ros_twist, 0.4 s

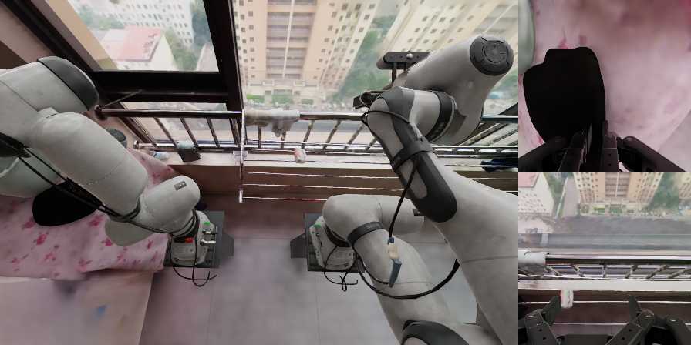R 351 -349 1254, 49 0 -87, 0 -100 0, 89. L 186 750 891, -28 58 -76, 26 -72 -64, 18. Camera -119 2 1768, 40 2 -92, 3 -100 -1

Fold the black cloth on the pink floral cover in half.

right_twist: {linear: {x: 0.000, y: 0.000, z: 0.000}, angular: {x: 0.00, y: 0.00, z: 0.00}}
right_gripper: {position: 0.089}
left_twist: {linear: {x: 0.009, y: -0.011, z: 0.115}, angular: {x: -0.43, y: -0.19, z: 0.08}}
left_gripper: {position: 0.000}
